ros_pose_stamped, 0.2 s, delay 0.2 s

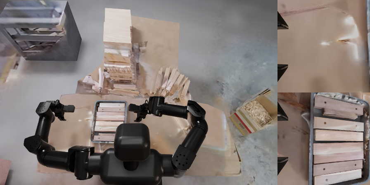R 392 -5 154, -1 46 -89, 100 2 0, 66. L 393 560 132, -1 -5 -100, -100 1 1, 64. Camera -89 -27 1428, 48 0 -88, 2 -100 1
right_pose: {position: {x: 0.3921, y: -0.0054, z: 0.1544}, orientation: {x: -0.681, y: -0.693, z: -0.167, w: 0.171}}
right_gripper: {position: 0.0663}
left_pose: {position: {x: 0.3930, y: 0.5602, z: 0.1320}, orientation: {x: 0.702, y: -0.711, z: 0.017, w: 0.021}}
left_gripper: {position: 0.0640}

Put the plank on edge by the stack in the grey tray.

right_pose: {position: {x: 0.3913, y: -0.0145, z: 0.1555}, orientation: {x: -0.680, y: -0.693, z: -0.166, w: 0.170}}
right_gripper: {position: 0.0664}
left_pose: {position: {x: 0.3931, y: 0.5602, z: 0.1322}, orientation: {x: 0.702, y: -0.711, z: 0.017, w: 0.021}}
left_gripper: {position: 0.0649}
